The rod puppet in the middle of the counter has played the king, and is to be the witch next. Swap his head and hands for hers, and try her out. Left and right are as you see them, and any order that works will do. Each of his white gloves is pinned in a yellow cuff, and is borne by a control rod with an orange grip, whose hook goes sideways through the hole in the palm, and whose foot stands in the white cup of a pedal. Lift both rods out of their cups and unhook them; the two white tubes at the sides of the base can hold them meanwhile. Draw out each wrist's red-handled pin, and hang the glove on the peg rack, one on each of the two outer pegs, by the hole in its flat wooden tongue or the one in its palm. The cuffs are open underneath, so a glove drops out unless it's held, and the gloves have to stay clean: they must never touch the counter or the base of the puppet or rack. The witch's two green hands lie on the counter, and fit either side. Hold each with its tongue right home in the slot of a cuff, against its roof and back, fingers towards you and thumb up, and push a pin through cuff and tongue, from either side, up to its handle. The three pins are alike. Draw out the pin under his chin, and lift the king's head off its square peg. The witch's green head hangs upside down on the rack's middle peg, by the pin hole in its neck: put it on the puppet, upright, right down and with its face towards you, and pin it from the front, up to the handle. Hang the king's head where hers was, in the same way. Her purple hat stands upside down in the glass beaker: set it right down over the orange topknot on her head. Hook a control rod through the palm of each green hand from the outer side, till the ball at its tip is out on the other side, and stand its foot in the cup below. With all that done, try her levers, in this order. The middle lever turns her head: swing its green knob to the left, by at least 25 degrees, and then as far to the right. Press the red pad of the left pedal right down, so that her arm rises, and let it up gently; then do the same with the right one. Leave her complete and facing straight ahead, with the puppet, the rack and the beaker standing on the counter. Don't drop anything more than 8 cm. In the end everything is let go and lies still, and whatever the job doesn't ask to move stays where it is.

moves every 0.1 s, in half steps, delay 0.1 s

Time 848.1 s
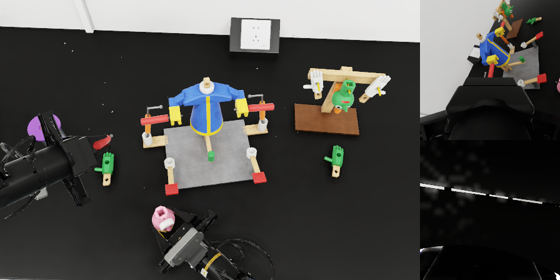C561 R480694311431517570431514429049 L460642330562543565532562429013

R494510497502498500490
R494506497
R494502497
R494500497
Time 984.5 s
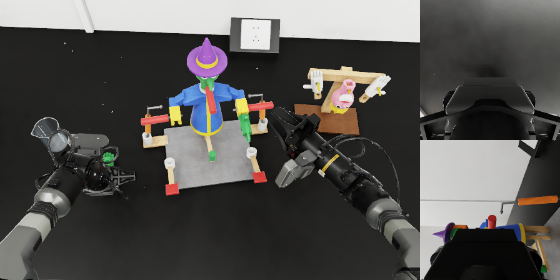C561 R541660358435495576497600504029 L445704336496596529400498493030

L499496510
L497496510
L497494510
L499496510
L499496508
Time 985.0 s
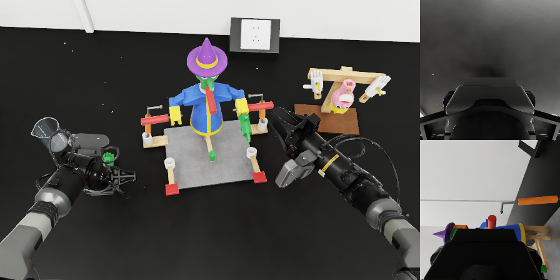C561 R541660358435495576497600504029 L445704336497595530400499493030

L499496506
L498498502
hold
hold
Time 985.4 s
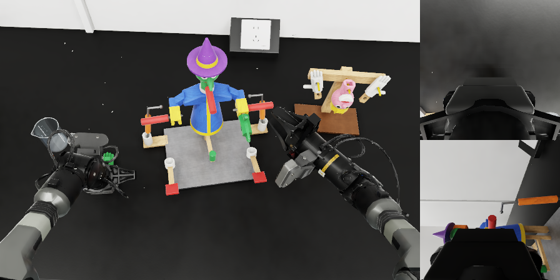C561 R541660358435495576497600504029 L445704337497595531400499492030

hold
hold
L500498500500500500470
L500498500500500500470
L500500500500500500484
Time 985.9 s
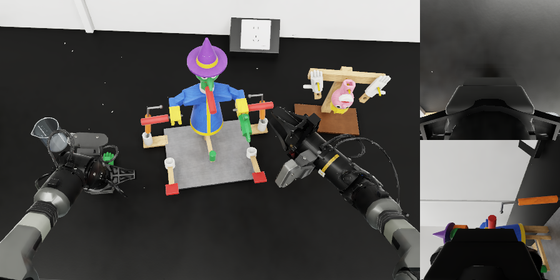C561 R541660358435495576497600504029 L445704337497595531400499492016

L500500500500500500485
L500500500500500500485
L500482500
L500464498
L500448498
L500436498
L501418490498510500490
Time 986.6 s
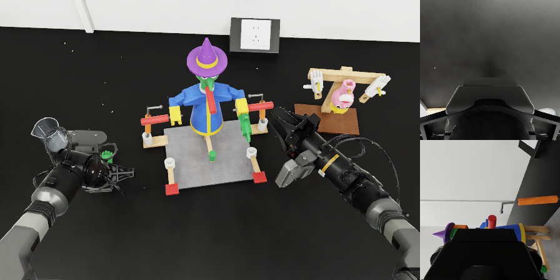C561 R541660358435495576497600504029 L444700337496595531400499492016

L502404482496520500490
L504426477492532501490
L505454475492540501490
L508484477492544501490
